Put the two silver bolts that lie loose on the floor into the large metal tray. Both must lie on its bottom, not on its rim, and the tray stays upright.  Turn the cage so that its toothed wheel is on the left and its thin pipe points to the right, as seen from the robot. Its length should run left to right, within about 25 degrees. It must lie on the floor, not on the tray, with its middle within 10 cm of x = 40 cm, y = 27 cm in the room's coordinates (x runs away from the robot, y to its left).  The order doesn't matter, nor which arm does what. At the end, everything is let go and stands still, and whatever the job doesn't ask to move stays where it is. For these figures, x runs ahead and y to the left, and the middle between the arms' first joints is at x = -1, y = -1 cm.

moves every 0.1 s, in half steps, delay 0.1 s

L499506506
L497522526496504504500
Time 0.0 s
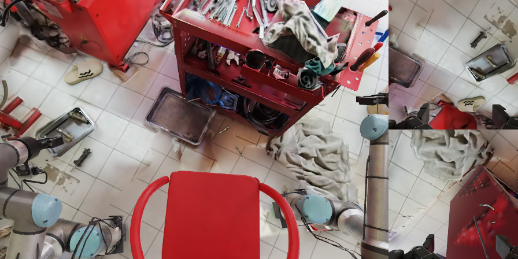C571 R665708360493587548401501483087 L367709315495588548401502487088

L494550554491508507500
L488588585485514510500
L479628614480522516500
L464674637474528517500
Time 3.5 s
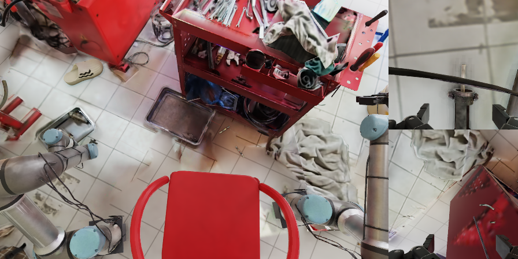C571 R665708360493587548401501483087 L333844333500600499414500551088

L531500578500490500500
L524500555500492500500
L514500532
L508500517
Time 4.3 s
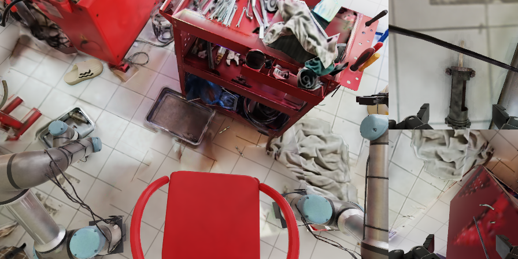C571 R665708360493587548401501483087 L337844344499600499411500546088

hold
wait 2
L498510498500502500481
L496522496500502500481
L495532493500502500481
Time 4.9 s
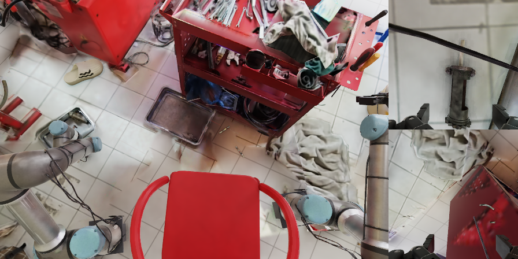C571 R665708360493587548401501483087 L337844344499600499411500546088

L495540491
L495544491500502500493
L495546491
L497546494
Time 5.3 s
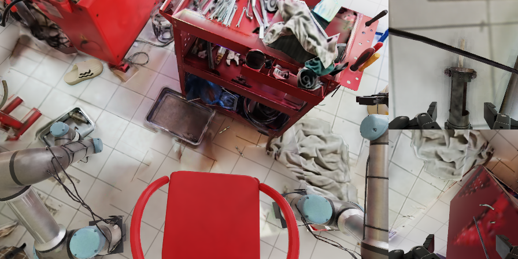C571 R665708360493587548401501483087 L337848343499600499412500547069

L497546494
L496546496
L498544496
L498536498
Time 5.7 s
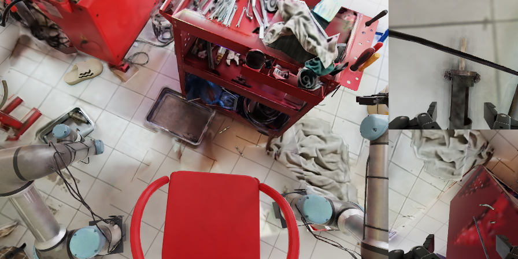C571 R665708360493587548401501483087 L337854343499600499412500548069

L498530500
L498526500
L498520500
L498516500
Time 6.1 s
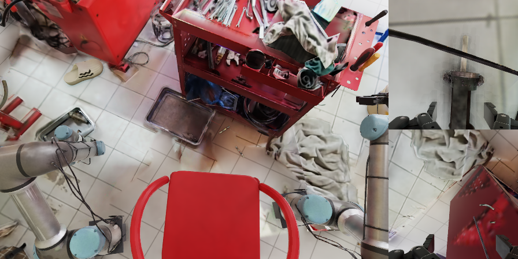C571 R665708360493587548401501483087 L337858342499600499412500548069

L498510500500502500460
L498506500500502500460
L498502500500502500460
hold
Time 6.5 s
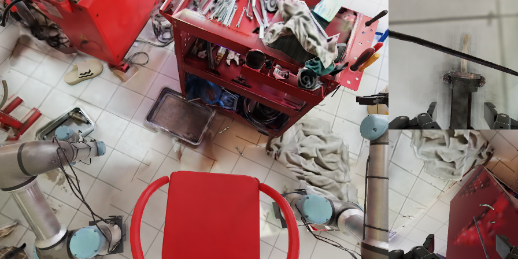C571 R665708360493587548401501483087 L337859342499600499412500548062

L498496502500500500460
L498490500500500500460
L498476500500500500460
L498468500500500500460
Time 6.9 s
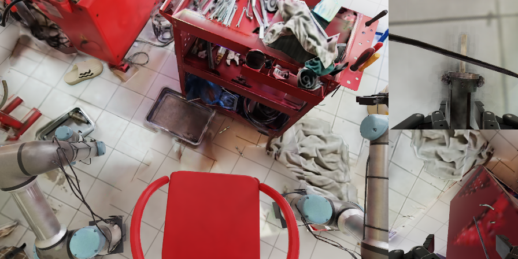C571 R665708360493587548401501483087 L336859342500600499413500548042

L500462500
L500460500
L500458500
L500458500
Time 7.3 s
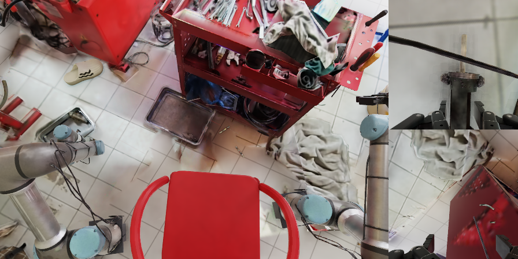C571 R665708360493587548401501483087 L336855342500600499413500549042

L500466500
L500476498
L500486498
L500492498
